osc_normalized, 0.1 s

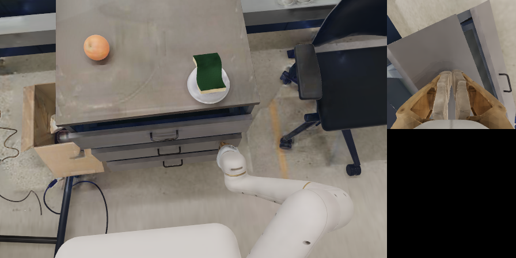R 486 -216 -410, 57 2 -82, -76 39 -52, 0. Camera 157 -63 929, 30 -3 -95, -9 -100 0

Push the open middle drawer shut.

[-0.048, 0.001, 0.029, 0.001, 0.004, 0.003, 0.72]
